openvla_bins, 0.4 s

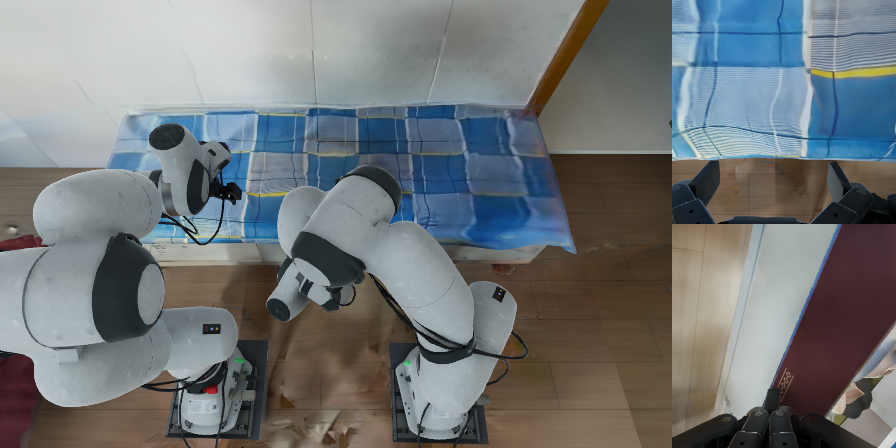R -16 115 1295, 35 -28 89, -32 -93 -16, 0. L -325 -60 1105, 1 31 95, 100 1 -1, 89. Camera 1238, -1 -48 -88

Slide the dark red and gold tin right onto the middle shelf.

129 97 149 161 129 128 0 128 128 128 128 128 128 254
